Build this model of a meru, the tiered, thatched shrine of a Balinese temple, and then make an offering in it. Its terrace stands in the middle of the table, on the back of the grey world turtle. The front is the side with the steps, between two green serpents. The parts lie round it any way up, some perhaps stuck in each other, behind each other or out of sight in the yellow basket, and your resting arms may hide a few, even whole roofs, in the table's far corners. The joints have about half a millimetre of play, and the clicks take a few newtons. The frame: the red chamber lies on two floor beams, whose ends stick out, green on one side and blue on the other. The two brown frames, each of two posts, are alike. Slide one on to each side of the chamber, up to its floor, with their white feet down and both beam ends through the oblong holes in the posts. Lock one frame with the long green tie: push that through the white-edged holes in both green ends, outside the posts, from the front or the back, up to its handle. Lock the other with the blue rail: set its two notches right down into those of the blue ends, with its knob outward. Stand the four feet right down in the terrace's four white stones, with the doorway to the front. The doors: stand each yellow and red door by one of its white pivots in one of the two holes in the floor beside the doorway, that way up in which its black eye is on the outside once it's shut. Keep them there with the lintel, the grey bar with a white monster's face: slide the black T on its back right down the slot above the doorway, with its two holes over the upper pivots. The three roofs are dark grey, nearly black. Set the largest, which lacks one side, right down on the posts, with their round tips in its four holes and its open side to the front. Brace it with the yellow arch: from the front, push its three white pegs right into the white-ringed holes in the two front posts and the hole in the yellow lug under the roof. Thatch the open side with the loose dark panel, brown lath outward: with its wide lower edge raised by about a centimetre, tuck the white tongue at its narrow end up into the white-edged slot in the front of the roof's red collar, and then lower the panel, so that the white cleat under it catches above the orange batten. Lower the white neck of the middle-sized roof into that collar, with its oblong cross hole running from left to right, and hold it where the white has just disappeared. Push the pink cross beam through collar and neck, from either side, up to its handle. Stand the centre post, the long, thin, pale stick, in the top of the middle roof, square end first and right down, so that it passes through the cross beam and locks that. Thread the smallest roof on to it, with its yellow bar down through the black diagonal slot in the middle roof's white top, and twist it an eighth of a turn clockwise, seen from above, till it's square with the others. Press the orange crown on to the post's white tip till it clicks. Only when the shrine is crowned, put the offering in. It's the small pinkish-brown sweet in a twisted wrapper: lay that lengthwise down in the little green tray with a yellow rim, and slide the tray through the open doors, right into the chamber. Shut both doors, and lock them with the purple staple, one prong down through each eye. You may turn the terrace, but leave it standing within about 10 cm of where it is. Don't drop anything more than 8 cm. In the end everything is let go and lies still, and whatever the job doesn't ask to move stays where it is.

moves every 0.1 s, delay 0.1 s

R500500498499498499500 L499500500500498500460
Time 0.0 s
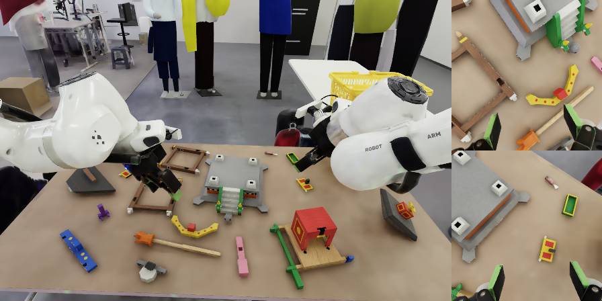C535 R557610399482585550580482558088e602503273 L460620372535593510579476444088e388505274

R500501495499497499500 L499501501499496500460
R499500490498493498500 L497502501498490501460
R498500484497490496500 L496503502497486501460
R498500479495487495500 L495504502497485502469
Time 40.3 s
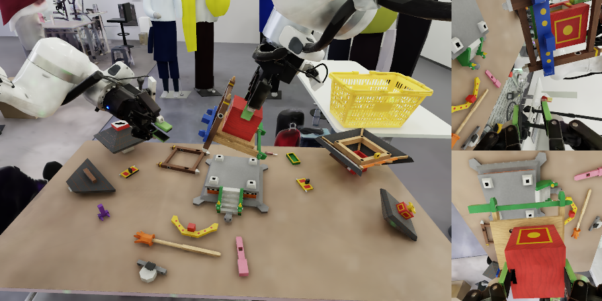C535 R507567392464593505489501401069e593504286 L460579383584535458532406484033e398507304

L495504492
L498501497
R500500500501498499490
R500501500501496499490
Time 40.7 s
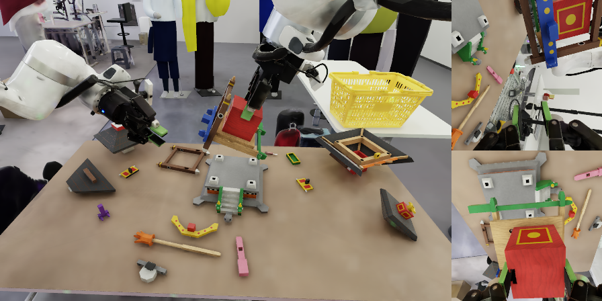C535 R507567392464593505490501400069e593504286 L459580382583536458532407483033e397507302

R500502500503492498490
R500503501505488497490
R499503501506486497490
R499503502507484497490
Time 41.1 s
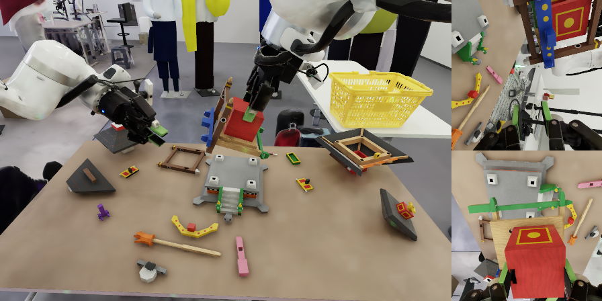C535 R507568391466594505506508400069e593504286 L459580381583536458532407483033e397507302

R499503502507484497490
R499504502506485497490
R499503501506485497490
R499502501507484498490
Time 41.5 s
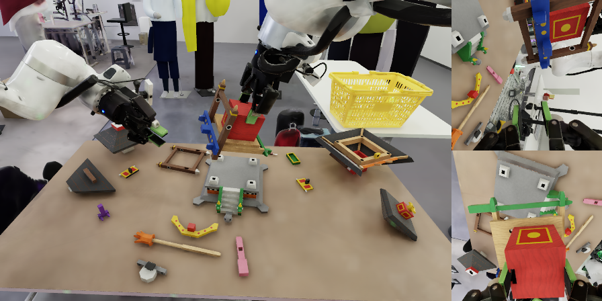C535 R507569392469595506529516406069e593504286 L459580381583536458532407483033e397507302

R499502501507483498490
R499502500507483498490
R500502501506484497490
R499501500506485498490
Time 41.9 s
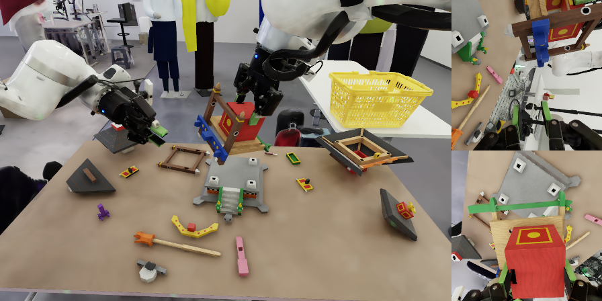C535 R507570392469595508552524418069e593504286 L459580381583536458532407483033e397507302

R500501500506484498490
R500501500506483498490
R500501500506483498490
R500501500506483498490
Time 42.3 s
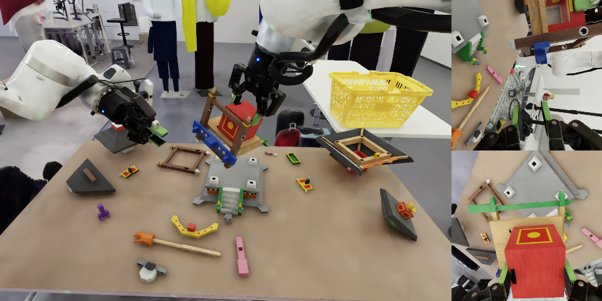C535 R506570391470595509571528435069e593504286 L459580381583536458532407483033e397507302

R500501501507483498490
R500501500507483498490
R500501500506483498490
R501501500506482498490
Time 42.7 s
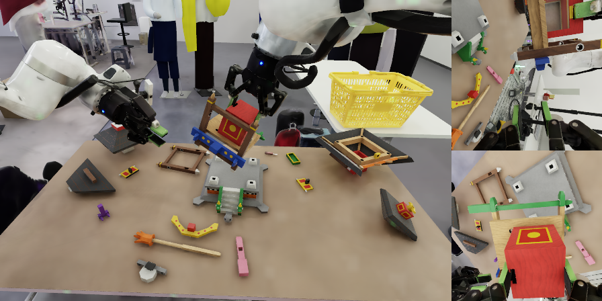C535 R506571391470595510585531458069e593504285 L459580381583536458532407483033e397507302

R501501501506483498490
R500501500506484498490
R500501500506483498490
R501501501506483498490
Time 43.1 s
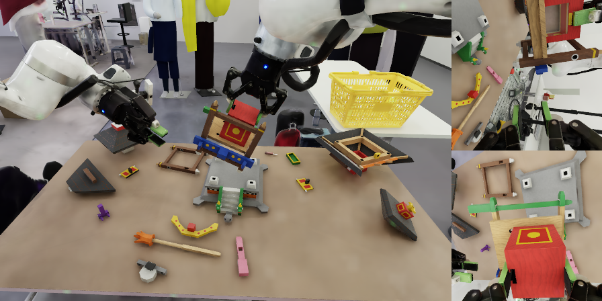C535 R506571391470595511594531484069e593504285 L459580381583536458532407483033e397507302

R501502501506483497490
R500502500506482497490
R499502500506483498490
R500502501505484498490
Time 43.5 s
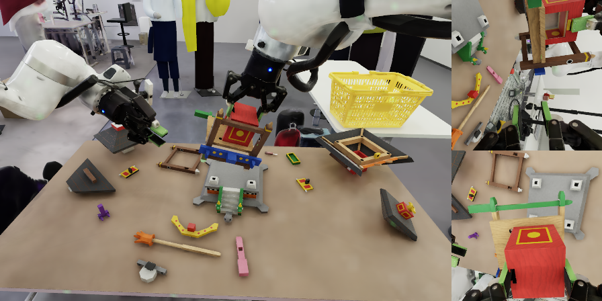C535 R506571391471595511595528511069e594504285 L459580381583536458532407483033e397507302

R499502501506483498490
R498502500506482497490
R499502501506483497490
R499503501505484498490
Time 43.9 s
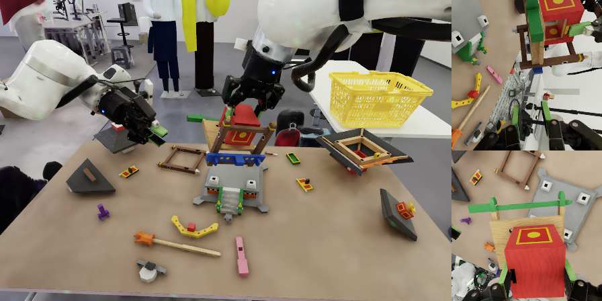C535 R506572391471595512590523537069e594504285 L459580381583536458532407483033e397507302

R497503501505484498490
R496504500505483498490
R494503500506483497490
R495503501507483497490
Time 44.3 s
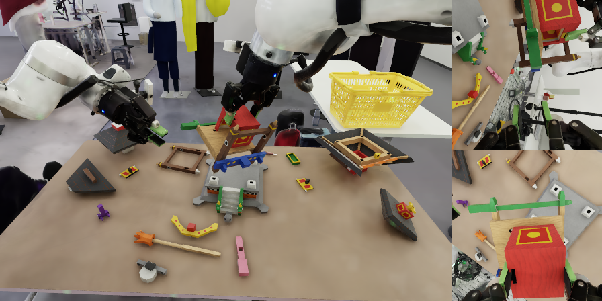C535 R504573391471595512578516560069e593504285 L459580381583536458532407483033e397507302

R494503500506483498490
R493504500505484498490
R493503500505485498490
R492502500505486498490
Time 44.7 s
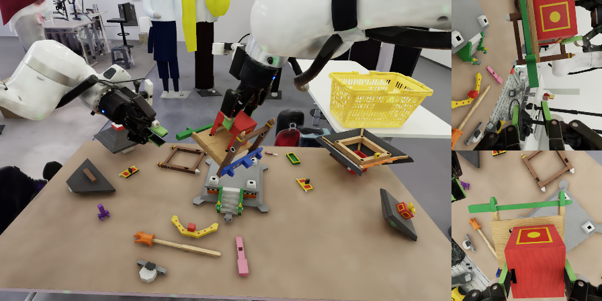C535 R502574390471595513562508578069e593504285 L459580381583536458532407483033e397507302

R495501500504490499490
R495502500503491499490
R494503500504490499490
R494502500502493499490
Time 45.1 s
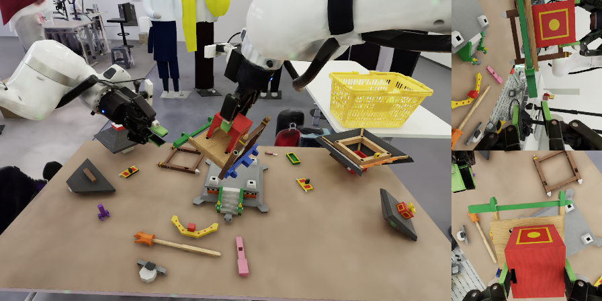C535 R499575390471595514550503587069e593504286 L459580381583536458532407483033e397507302

R497501501502495499490
R498501501502495499490
R498500500501497499490
hold
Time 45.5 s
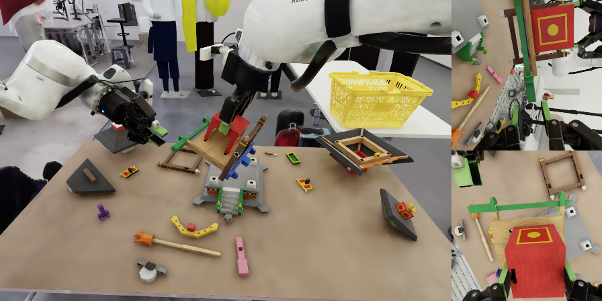C535 R498575389470594514545501589069e592504286 L459580381583536458532407483033e397507302

hold
hold
L504501498
L507502496499500499500
L512504494
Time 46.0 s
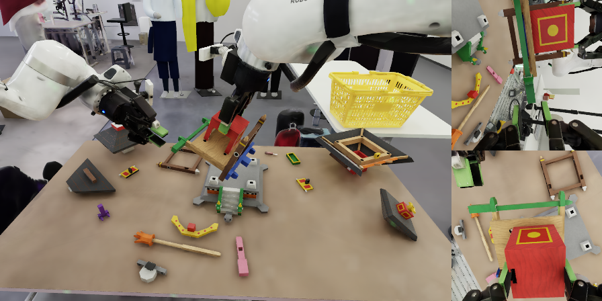C535 R498575390471595514545500590069e592504286 L460580380583536457532407483033e397507302

L513504495
L512503495
L508501496
L506502497
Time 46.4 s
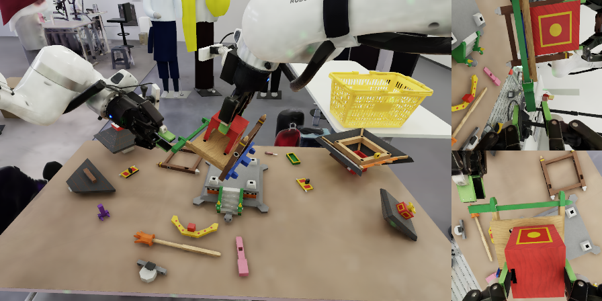C535 R498575390471595514545500590069e592504286 L464582378583535457531406484033e398506301

L507502498
L508502498
L507501498
L505501498
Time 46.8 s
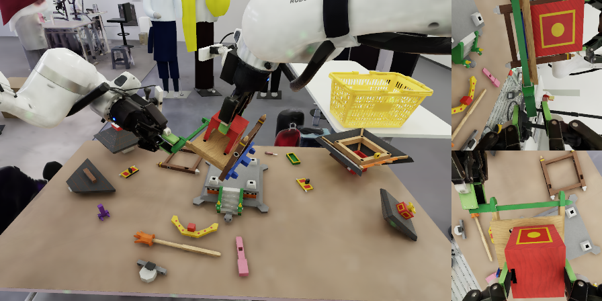C535 R498575390471595514545500590069e592504286 L467583377583535457531406484033e398506300

L504501499
L503500500
hold
L501499500500499499467
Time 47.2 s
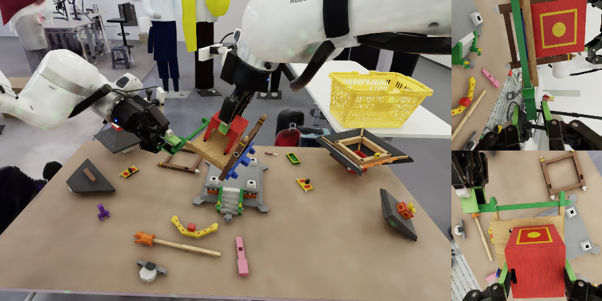C535 R498575390471595514545500590069e592504286 L468583377583535457531406484033e398506300

L501500500500499499467
L500500500500500499470
L500500501500500500480
L501499501500500500486
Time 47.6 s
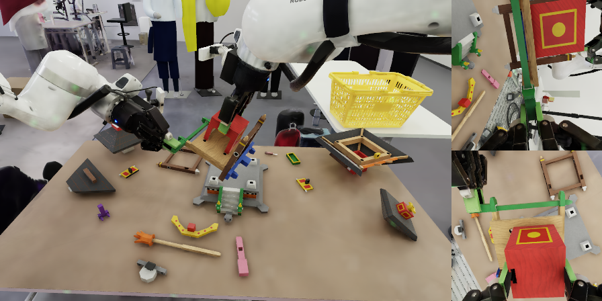C535 R498575390471595514545500589069e592504286 L468583377584535458531406484014e397506300

L500500501500500500486
L500500500500500500486
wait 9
L499500499
L498500497
L498500495
L496500492
L495500489
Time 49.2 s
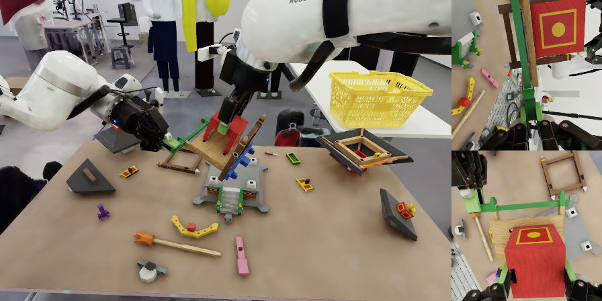C535 R498575389471595514544500590069e592504286 L467583376584535458531406484014e397506298

R501500502 L493500486
L492500485
L490500480
L487500475
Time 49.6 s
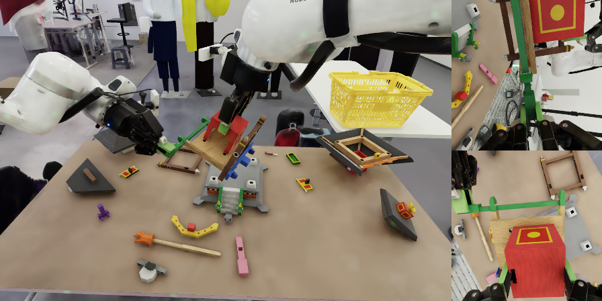C535 R498575389471595514544500590069e592504286 L464583370584535458531406484014e393505293

L486501472
L486501473
L487502474
L486501473
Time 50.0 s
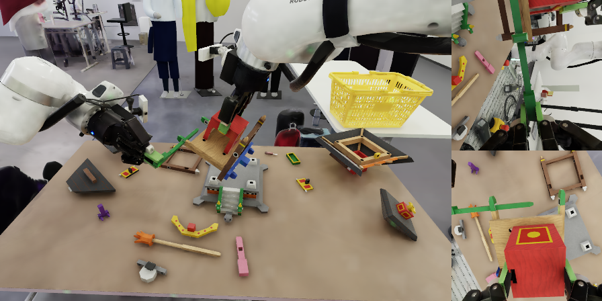C535 R498575390471595514544500590069e592504286 L459583359584534458530406484014e388505283

L486501473
L488501476
L492502484
L494502488
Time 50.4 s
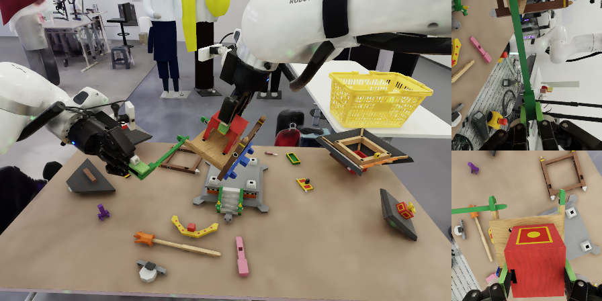C535 R498575390471595514545500590069e592504286 L455582350584534458530406484014e384505274

L494502489
L493501487
L494501489
L495501491
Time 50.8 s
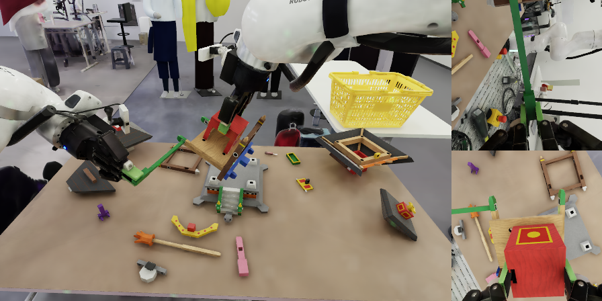C535 R498575390471595514545500590069e592504286 L453582346584534458530406484014e382506270

L497502494
L496501494
L496501493
L495501492
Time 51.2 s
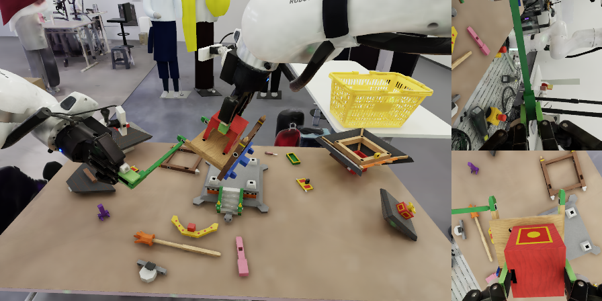C535 R498575390471595514545500590069e592504286 L452583344584534458530406484014e381507267

L496502493
L497502496
L499501498
hold
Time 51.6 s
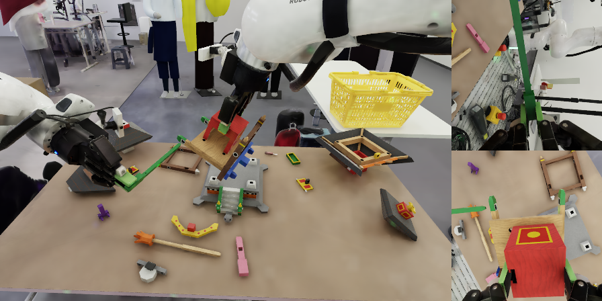C535 R498575390471595514545500590069e592504286 L451583343584535458531406484014e381507265

hold
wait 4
L498504500500500502490
L497508501501500504490
L494518504503500508490
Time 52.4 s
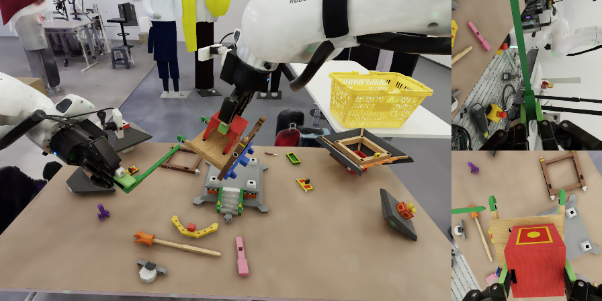C535 R498575390471595514545500590069e592504286 L450584343583537458533407484014e381507265

L493524506504501512490
L491529509505501515490
L490529513506500516490
L489529516507499516490
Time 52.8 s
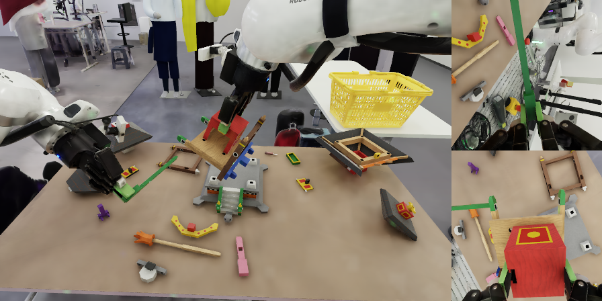C535 R498575390471595514545500590069e592504286 L446596346573556460551417477014e383507266

L489528517507499516490
L490528519507499516490
L491527522507499516490
L491526523508499516490
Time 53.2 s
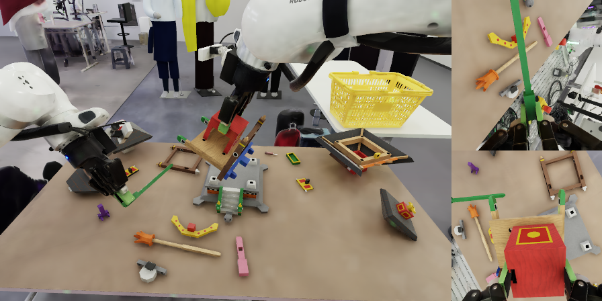C535 R498575390471595514545500590069e592504286 L442607354558575468569434470014e386506267

L492525523508499517490
L492525522508499517490
L493526521508499517490
L492526521508499517490
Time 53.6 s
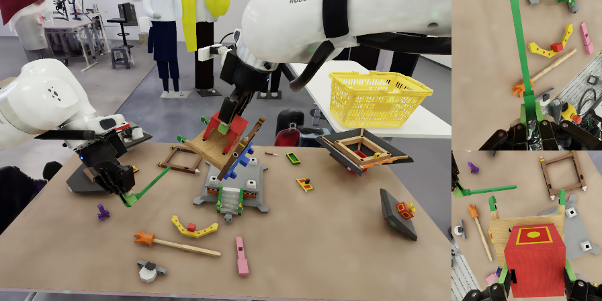C535 R498575390471595514545500590069e592504286 L438617363538590479583457465014e390505272

L492526520508499517490
L493525519507499516490
L493522516507500513490
L495516512505500510490
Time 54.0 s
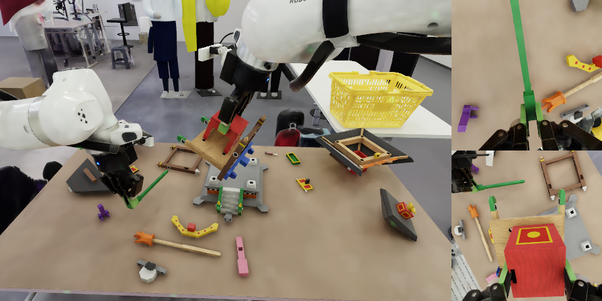C535 R498575390471595514545500590069e592504286 L435627370516598489590481462014e395504277

L496513510504499508490
L497511509504500507490
L498511509504500505490
L498509506503500504490
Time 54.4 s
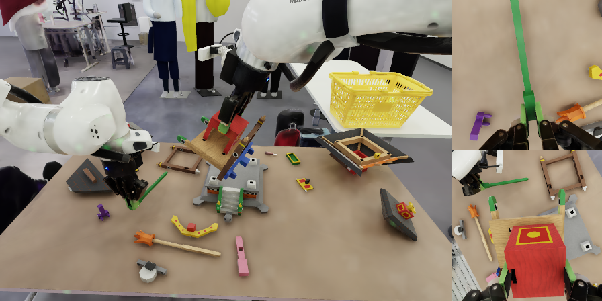C535 R498575390471595514545500590069e592504286 L433632374507600494592492462014e398504281

L498507505502500504490
L499506504502500503490
L499505505502500502490
L498506505502500503490
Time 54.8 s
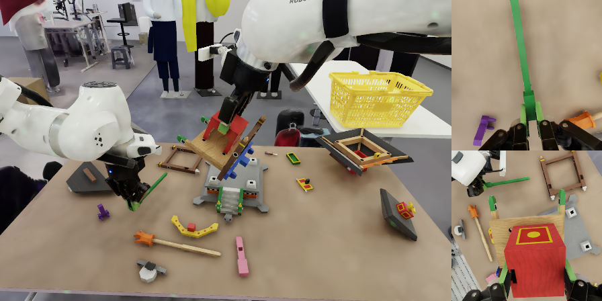C535 R498575390471595514545500590069e592504286 L432634375503600497592496462014e399504283

L499507504502499503490
L501505503
L500502502
hold
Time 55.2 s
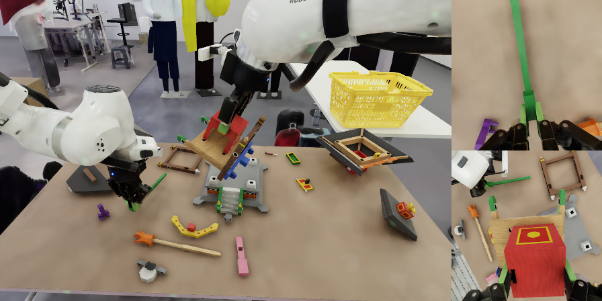C535 R498575390471595514545500590069e592504286 L432635376500600499593499463014e399504284

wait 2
L501503501
L501506501
L501509501
L500508500500500499490
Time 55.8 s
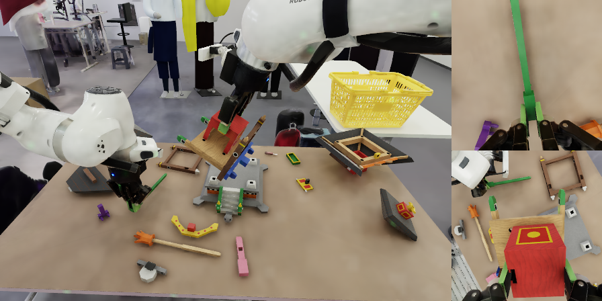C535 R498575390471595514545500590069e592504286 L432637376500600499593499463014e400504285

L500508500
L500506500
L501506501
L501506501
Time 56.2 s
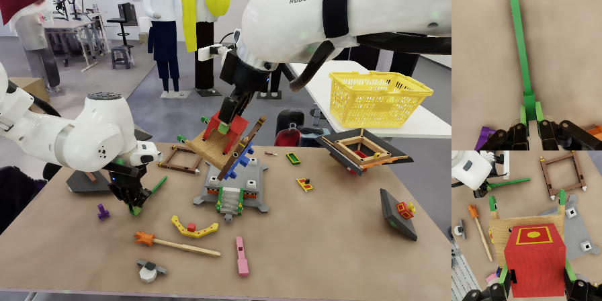C535 R498575390471595514545500590069e592504286 L432640376501600499593499463014e400504287

L501505500
L500504500
hold
hold
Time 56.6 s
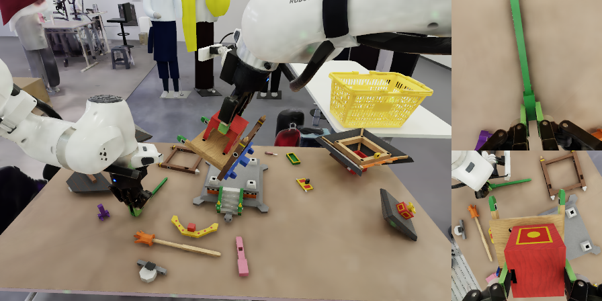C535 R498575390471595514545500590069e592504286 L432641376501600499593499463014e401504289

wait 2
L500501500500500499516
L500501499500500499516
L500501499500500499516
L501500500500500500508
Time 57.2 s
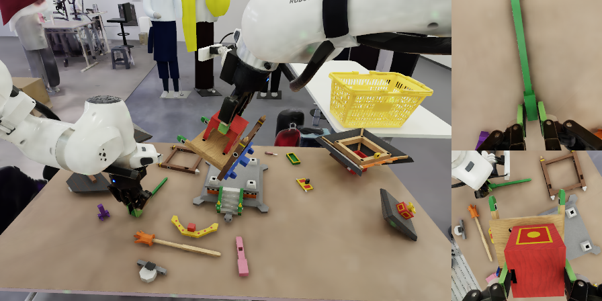C535 R498575390471595514545500590069e592504286 L432642376502600499593498463030e401504289

hold
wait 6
L500496500
L500493500
L500485500
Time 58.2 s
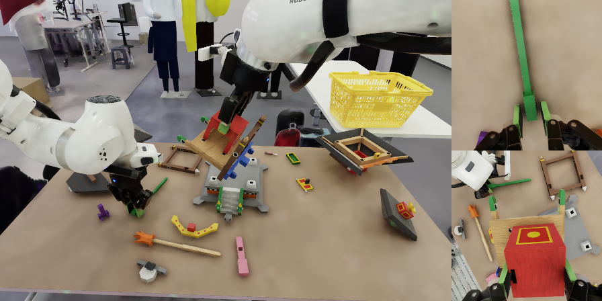C535 R498575390471595514545500590069e592504286 L432640377501600499593498463030e400504288

L500480500500501501500
L500481500
L500485499
L500494499
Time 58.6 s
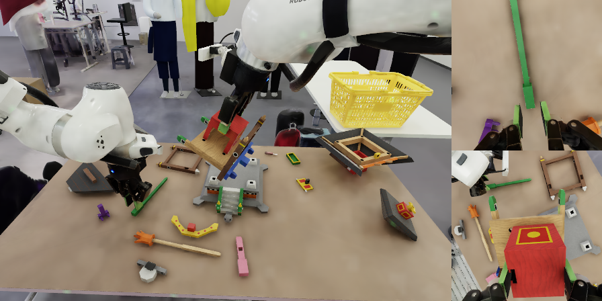C535 R498575390471595514545500590069e592504286 L432634377501600499592499462030e399504284

L500498499
L500500500
hold
L503498504
L505495508
